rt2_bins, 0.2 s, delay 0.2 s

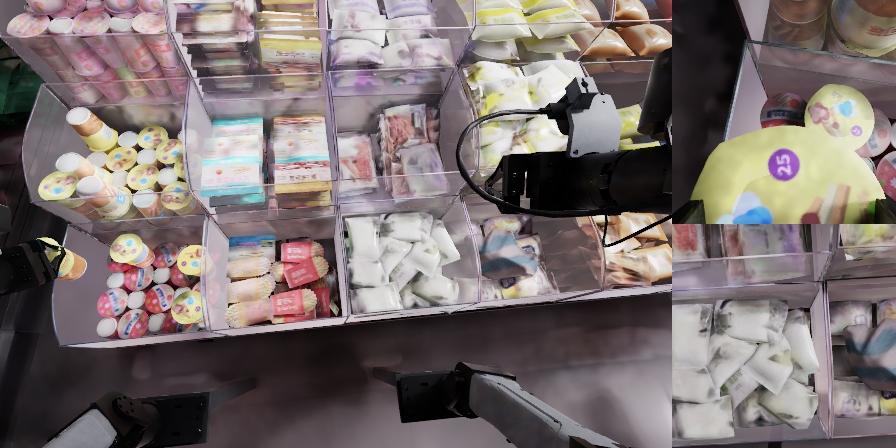R 274 -326 356, 49 1 -87, -2 -100 -2, 98. L 277 438 181, 56 12 -82, 21 -98 0, 61. Camera 83 -38 705, 39 -7 -92, -8 -100 4

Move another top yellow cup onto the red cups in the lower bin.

0 128 128 128 128 128 128 0 117 128 114 128 127 124 124
